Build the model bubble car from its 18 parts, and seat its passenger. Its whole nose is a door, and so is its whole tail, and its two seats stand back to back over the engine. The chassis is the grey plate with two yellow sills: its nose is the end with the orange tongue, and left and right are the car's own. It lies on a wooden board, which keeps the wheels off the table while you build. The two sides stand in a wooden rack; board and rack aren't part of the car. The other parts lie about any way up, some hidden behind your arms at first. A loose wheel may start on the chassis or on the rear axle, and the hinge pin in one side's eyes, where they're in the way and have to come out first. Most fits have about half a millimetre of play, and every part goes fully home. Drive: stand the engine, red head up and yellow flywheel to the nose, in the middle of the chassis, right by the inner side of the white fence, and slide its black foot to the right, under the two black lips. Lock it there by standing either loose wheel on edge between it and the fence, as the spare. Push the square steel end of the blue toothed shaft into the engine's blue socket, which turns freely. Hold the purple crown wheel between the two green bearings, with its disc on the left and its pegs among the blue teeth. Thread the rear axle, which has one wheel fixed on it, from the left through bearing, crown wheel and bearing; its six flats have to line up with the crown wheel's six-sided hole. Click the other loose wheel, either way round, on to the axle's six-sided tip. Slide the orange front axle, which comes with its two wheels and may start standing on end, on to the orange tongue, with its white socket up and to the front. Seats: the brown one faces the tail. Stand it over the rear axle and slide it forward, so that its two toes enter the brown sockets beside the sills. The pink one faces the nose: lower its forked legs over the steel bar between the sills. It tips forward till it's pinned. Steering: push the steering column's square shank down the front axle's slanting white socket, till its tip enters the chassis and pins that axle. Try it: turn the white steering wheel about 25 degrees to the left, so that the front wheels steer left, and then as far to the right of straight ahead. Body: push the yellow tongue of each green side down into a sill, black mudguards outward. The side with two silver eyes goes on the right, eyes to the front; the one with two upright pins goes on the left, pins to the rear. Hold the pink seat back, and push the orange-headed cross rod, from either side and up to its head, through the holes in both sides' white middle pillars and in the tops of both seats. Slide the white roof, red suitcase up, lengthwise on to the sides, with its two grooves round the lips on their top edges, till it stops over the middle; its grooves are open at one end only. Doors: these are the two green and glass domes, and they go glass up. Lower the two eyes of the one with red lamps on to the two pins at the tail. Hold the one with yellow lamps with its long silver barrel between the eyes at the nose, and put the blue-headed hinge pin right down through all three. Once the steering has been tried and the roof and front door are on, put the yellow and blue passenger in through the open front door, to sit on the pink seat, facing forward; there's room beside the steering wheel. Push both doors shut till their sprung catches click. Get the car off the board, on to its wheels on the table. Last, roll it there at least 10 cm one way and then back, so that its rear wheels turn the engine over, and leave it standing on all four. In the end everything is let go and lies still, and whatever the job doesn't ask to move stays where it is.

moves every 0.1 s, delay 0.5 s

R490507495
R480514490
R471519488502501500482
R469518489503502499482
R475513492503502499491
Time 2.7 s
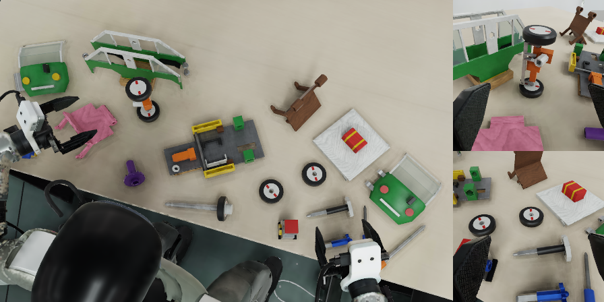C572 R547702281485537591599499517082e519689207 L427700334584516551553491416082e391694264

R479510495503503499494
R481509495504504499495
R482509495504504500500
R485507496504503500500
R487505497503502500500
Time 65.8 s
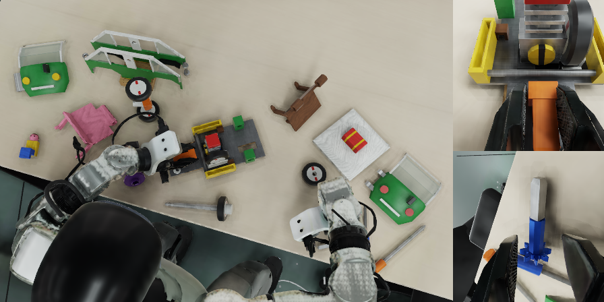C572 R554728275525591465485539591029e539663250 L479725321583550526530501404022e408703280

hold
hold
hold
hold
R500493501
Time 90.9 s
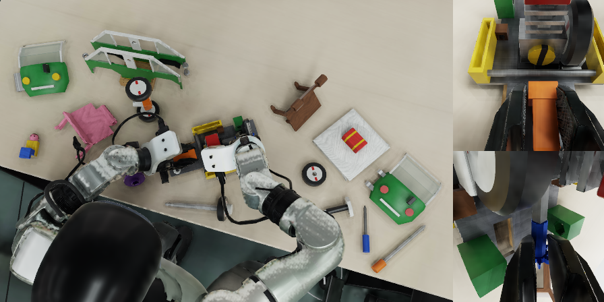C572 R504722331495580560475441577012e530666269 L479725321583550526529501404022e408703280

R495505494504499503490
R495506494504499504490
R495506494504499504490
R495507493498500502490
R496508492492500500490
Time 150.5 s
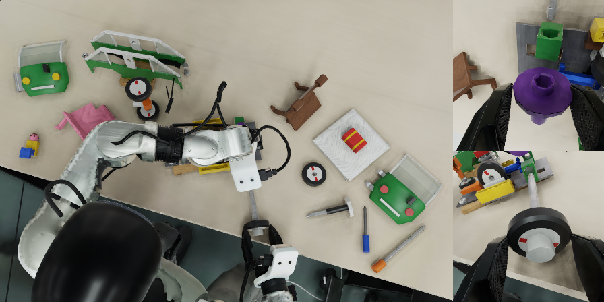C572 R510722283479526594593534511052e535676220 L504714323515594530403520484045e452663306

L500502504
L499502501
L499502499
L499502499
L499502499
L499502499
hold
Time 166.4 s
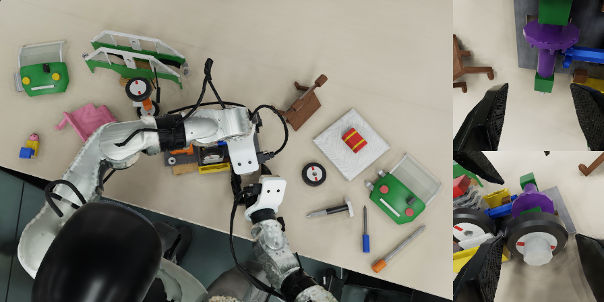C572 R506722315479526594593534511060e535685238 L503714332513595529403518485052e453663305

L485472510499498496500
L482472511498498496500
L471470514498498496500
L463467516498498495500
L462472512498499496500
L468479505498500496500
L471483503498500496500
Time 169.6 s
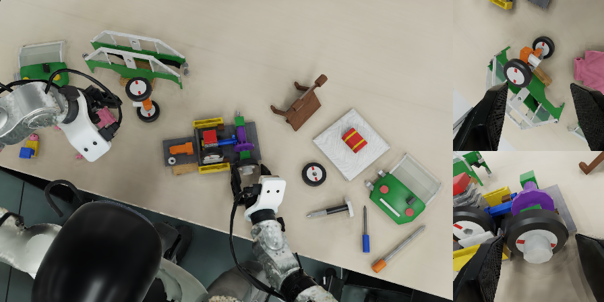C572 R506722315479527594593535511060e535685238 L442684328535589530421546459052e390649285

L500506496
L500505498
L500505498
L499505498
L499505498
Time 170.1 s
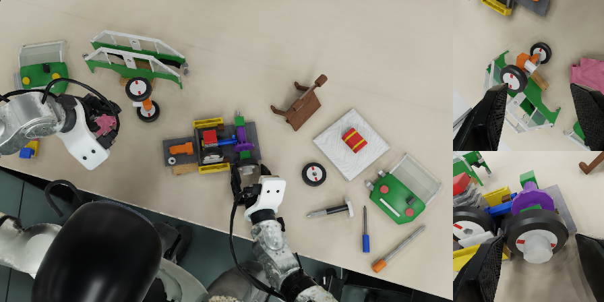C572 R506722315479527594593535511060e535685238 L442685325537588530423547458052e389649282

L500504498
L500502499
hold
hold
hold
R502497490
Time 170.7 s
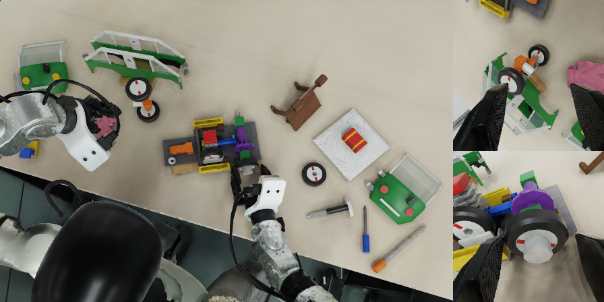C572 R506722315479527594593535511060e535685238 L442686324537588529423546457052e389649282

R504494480
R505489474500498498500
R504487475500496496500
R502486478498492491500
R501486481497489486500
R501487484495488483500
R501489487494487483500
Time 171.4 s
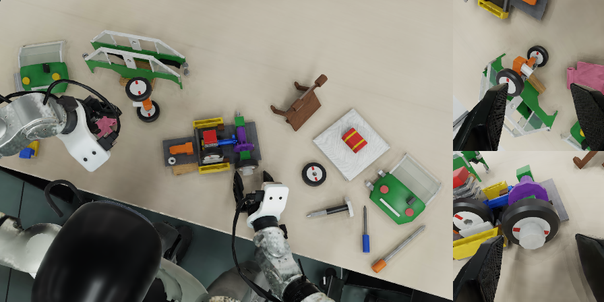C572 R508722310480529594593534510060e536682235 L442686324537589528423546457052e389650282

R501491489494487483500
R503492491494487483500
R504492493494488482500
R505492495494488482500
R505494496494488482500
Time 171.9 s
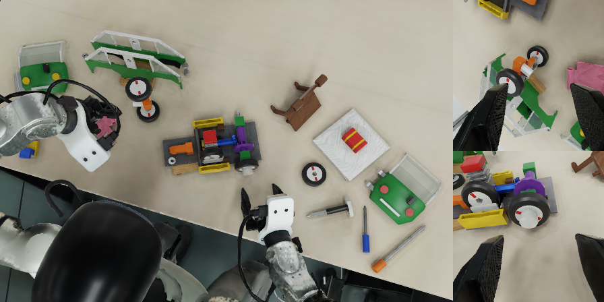C572 R511716301475537589596517520060e539669230 L442686324537589528423546457052e389650282

R507495497494488481500
R509496498493488481500
R510495499493488481500
R511496500494489481505
R512497501494489480505
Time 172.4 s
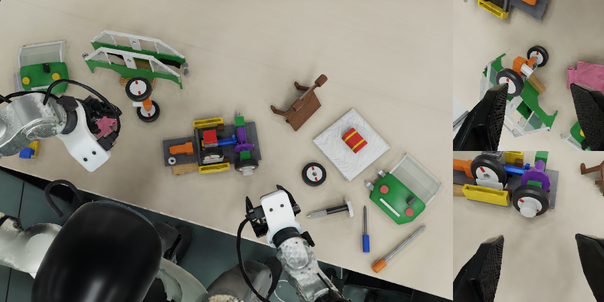C572 R513713298471553580592494538060e539657229 L442686324537589528423546457052e389650282

R513497502494489480506
R513497503494489480500
R513498503494489480500
R514498504495489480500
R515498505495489480500
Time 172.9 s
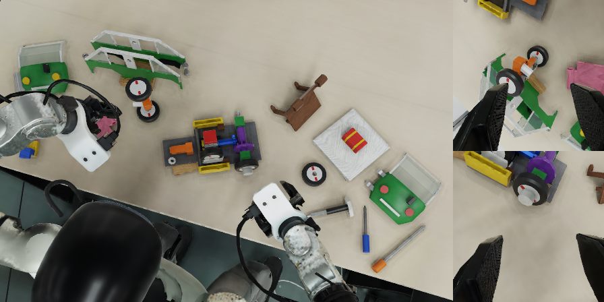C572 R515710297472568568579476556063e538652230 L442686324537589528423546457052e389650282

R515498506495489480500
R516498506495489480506
R516499506495490479506
R516500506495490479500
R516501506495490480500
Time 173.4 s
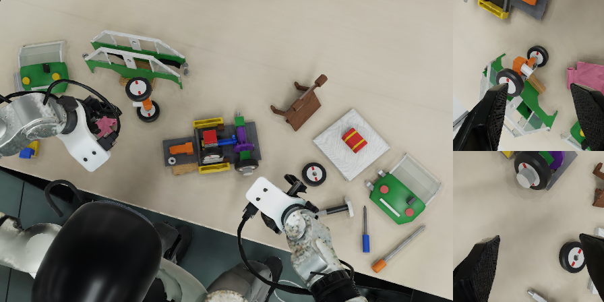C572 R519710298481580556558463573067e539653233 L442686324537589528423546457052e389650282

R516501506495489480500
R516501506495489480500e501509512
R516502507496490479500e500509512
R516500509497490479500
R516499509497489479500
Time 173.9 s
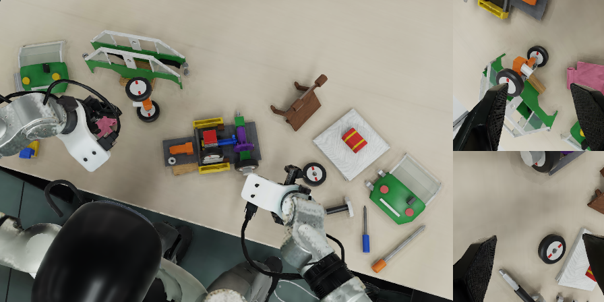C572 R523710300494588546531457585072e540656239 L442686324537589528423546457052e389650282

R515502507496489480500
R513504506495489480500
R512504506495489480500
R512504506496489480500
R512504506496488480500
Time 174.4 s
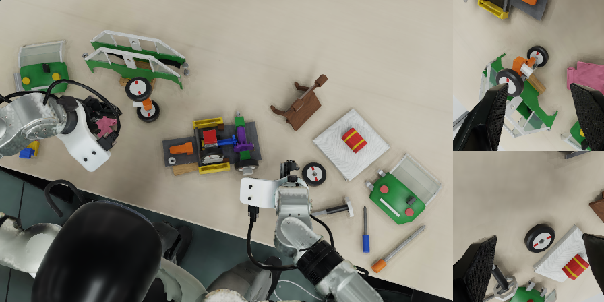C572 R527712302512591539502461592072e540660245 L442686324537589528423546457052e389650282

R511504506496488480500
R510504506496488480500
R507501505498492486500
R507501505498493487500
R507502505498492486500
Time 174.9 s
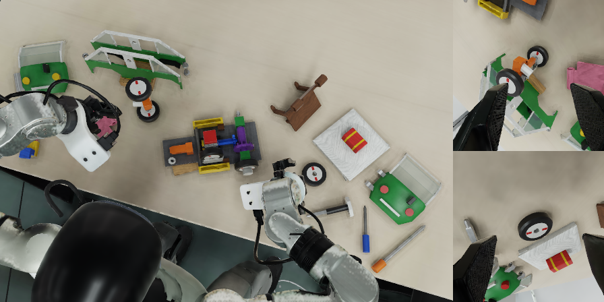C572 R530715304530589534476472593072e539661251 L442686324537589528423546457052e389650282

R506501505498492488500
R506501504498491486500
R505502504497490483500
R504500505498492487500
R504497505500496493500
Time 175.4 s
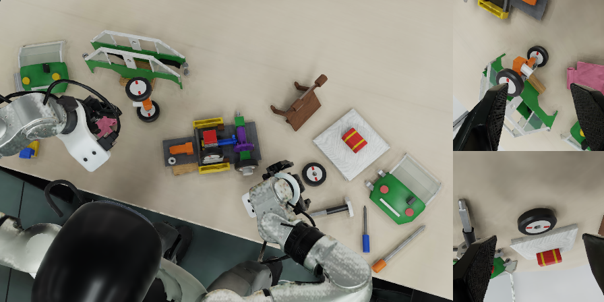C572 R533718304544583534457486589072e538662256 L442686324537589528423546457052e389650282

R503496504501499497500
R503496504
R502495504
R502495504
R501497503
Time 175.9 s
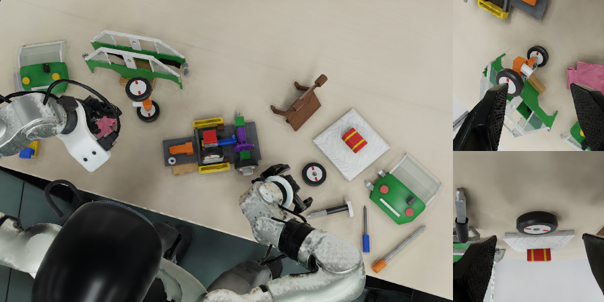C572 R534721305554576536445500583072e536664259 L442686324537589528423546457052e389650282

R501498502
R501499501
hold
hold
hold
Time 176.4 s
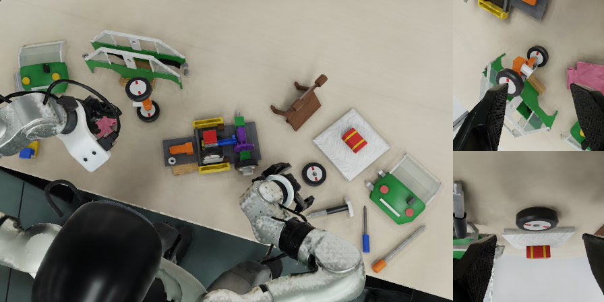C572 R534720305555575536444501583072e536664259 L442686324537589528423546457052e389650282

R507505506500505499500
R513510511500508499500
R513509509499508499500
R512510506499505500500
R510511505
R507510504
R506509503
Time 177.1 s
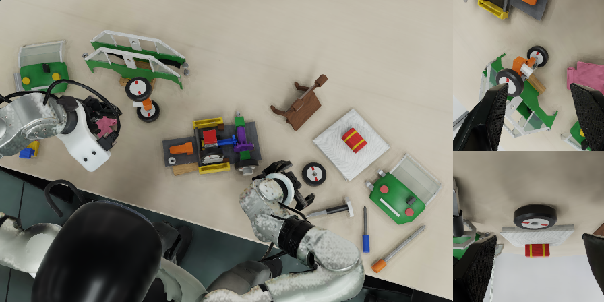C572 R536721307557574536446501584072e536665260 L442686324537589528423546457052e389650282

R504509502
R505508502
R502506501
R502506501
R503507501
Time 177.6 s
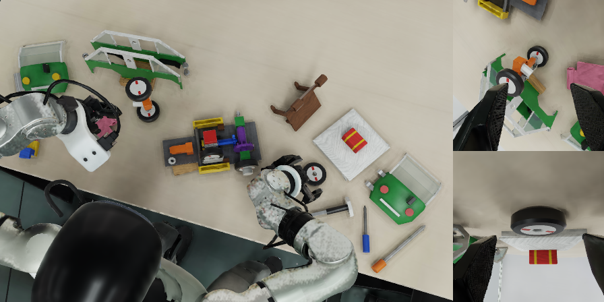C572 R541724310560573533450502587072e534667263 L442686324537589528423546457052e389650282

R504508501
R503507501
R501505501500501502460
R501503500500501501460
R499502499500501501460
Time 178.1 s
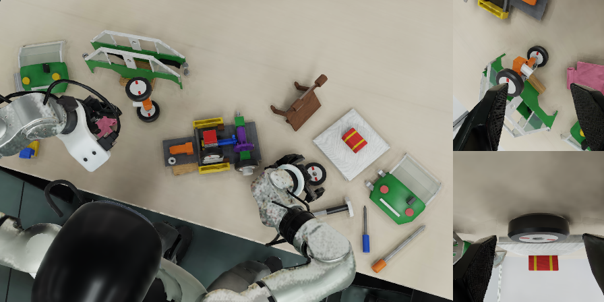C572 R542727311560573533450502587072e534668263 L442686324537589528423546457052e389650282

R499502499500501501460
R499502499499501501460
R499502499500501501460
R499502499
R499502499
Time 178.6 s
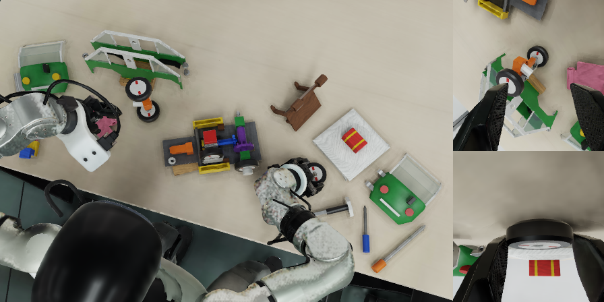C572 R544728312560573533450502587052e534669263 L442686324537589528423546457052e389650282

R499502499
R499502499
R499502499
R499502499
R499502499
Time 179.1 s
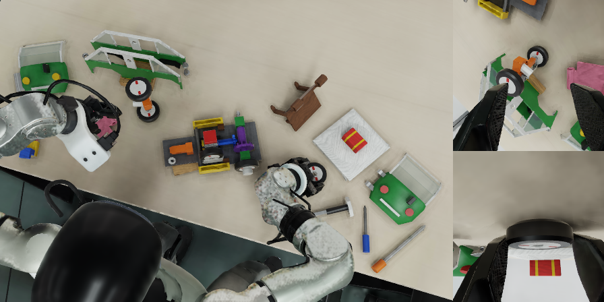C572 R544728312560573532451501587052e534669263 L442686324537589528423546457052e389650282

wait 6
R499494499
R499487499
R500481499
R502475503
R502480504
R502488504
R503492503
R503492504
R503492504
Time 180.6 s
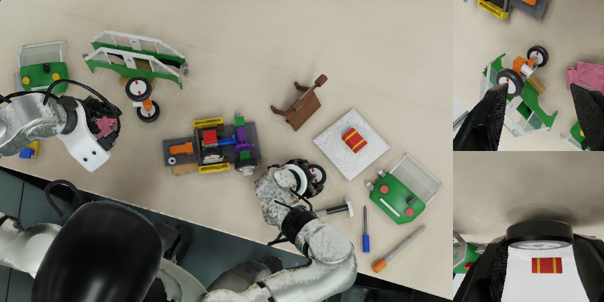C572 R543726311559575531451502587052e534667262 L442686324537589528423546457052e389650282

R503492504
R502493504
R502495503
R501497501
hold
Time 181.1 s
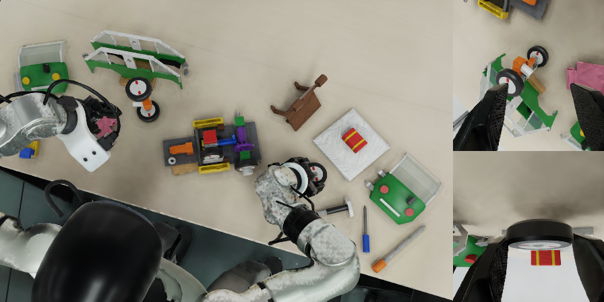C572 R543724311559575531451503587052e535666262 L442686324537589528423546457052e389650282

hold
hold
hold
L507504498502500507500
L513509496503501514500
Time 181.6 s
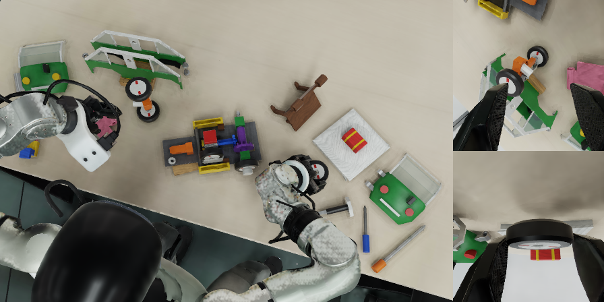C572 R543722311559574532451502587052e535665262 L442686324537589528423546457052e389650282

L519511495506502517500
L519510496508502516500
L522512495509503514500
L524513495510504512500
L526515495511504509500
L528515495512505506500
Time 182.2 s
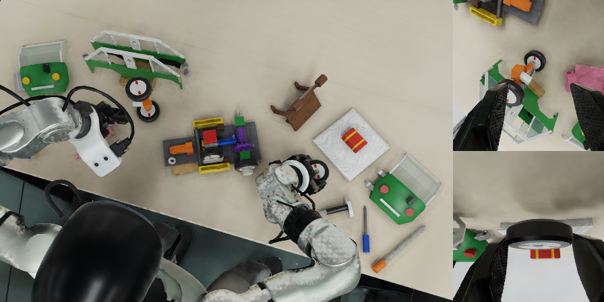C572 R544722312560574532451501587052e535665262 L447690322526592528416536460052e394650289

L518509498509503503500
L519509499509503500500
L525512497510505498500e538498511
L526510495509506497500e537496508
L523511497509504494500
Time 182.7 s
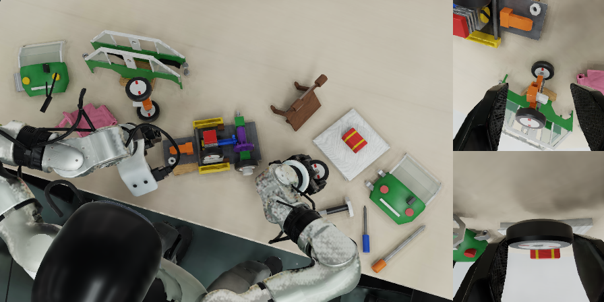C572 R543722312560574532451501587052e535665262 L458696317513592536407524472052e407651303

L527514496509505491500
L528512495509506491500
L529511496508504487500
L532512496508503484500
L526509497507502486500
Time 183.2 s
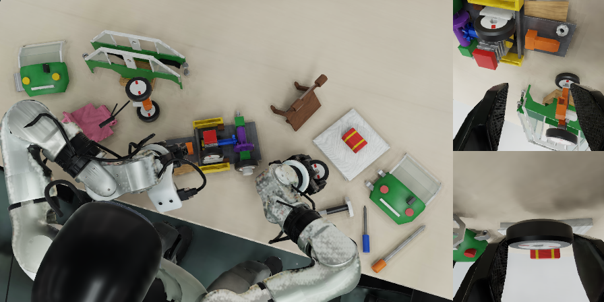C572 R543722312560574532451501587052e535665262 L469702314516588545405526483052e425652310

L525507500507500484500
L526508499506499481500e514532495
L521505499504500485500e507528496
L519499502505500485500
L519499499505500485500
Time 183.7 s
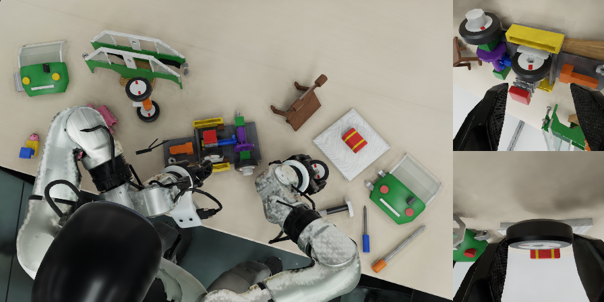C572 R543722312560574532451501587052e535665262 L482710309533580550409541495052e440660310

L520502496504499484500
L519499498504499484500
L516498500503499486500
L514497500503499488500
L513496499502499489500
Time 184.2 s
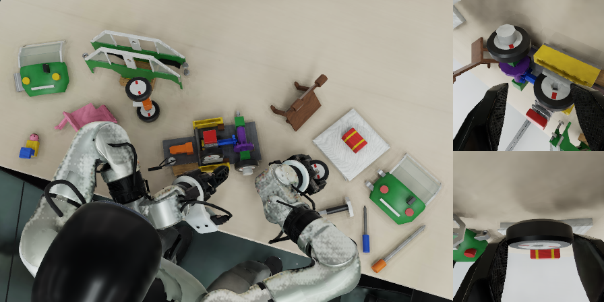C572 R543722312560574532451501587052e535665262 L491715308548569554419559495052e445671308

L512495499502499489500e493520491
L511496498502498489500e490522490
L512494499503499488500
L511493500503499489500
L508493500502500492500
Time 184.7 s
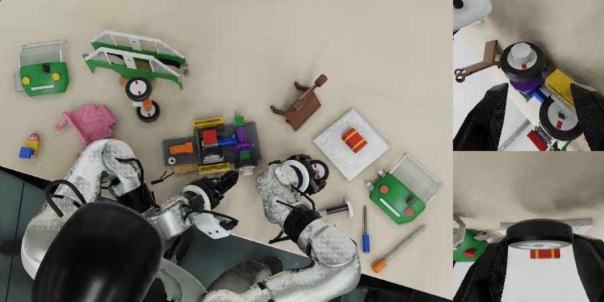C572 R543722312560574532451501587052e535665262 L496718307557559557431572494052e444683304

L505494499502501496500e497505497
L503495499
L504494499501502498500
L503494500
L502495499
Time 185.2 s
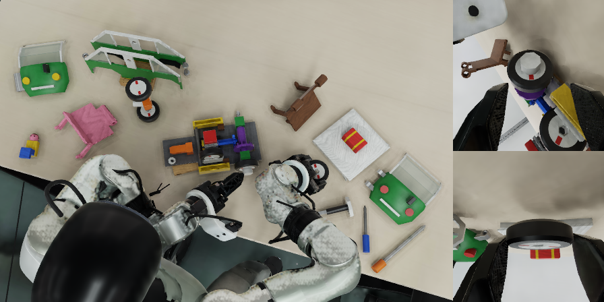C572 R543722312560574532451501587052e535665262 L499719306561551560441581491052e442691300

L502496498
L501497499
L501498499
hold
hold
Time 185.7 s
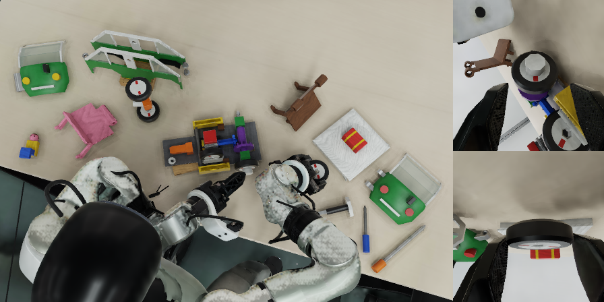C572 R543722312560574532451501587052e535665262 L500719306562550560443582492052e441693299

hold
hold
L504503502500500500478
L507506505500500501478
L509510508499499502489
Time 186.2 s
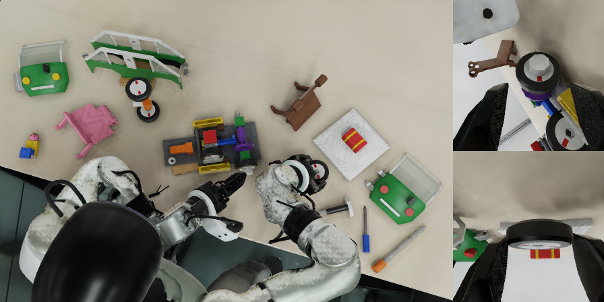C572 R543722312560574532451501587052e535665262 L501718306563549560444582493052e441692299

L510510508e496510493
L507507506e495510493
L506505505
L506503506
L505505505
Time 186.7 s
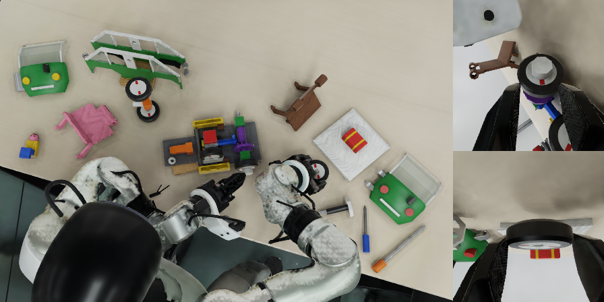C572 R543722312560574532451501587052e535665262 L502718307564548560444582493031e441693299

L505506504
L505506504
L505507504
L504505503499500501469
L502504501499500501469
